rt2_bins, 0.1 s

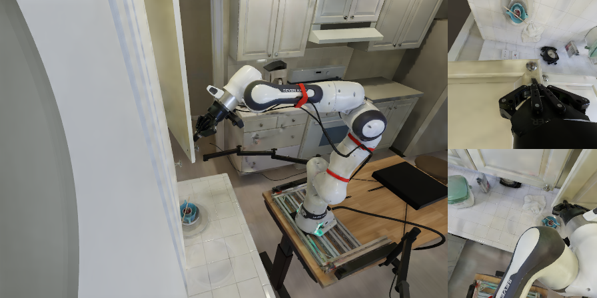R 545 -201 567, 75 9 -66, -11 99 1, 0. Camera 693 495 1043, -29 -74 -60, -93 36 0

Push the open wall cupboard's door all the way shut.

0 138 129 128 128 127 124 255
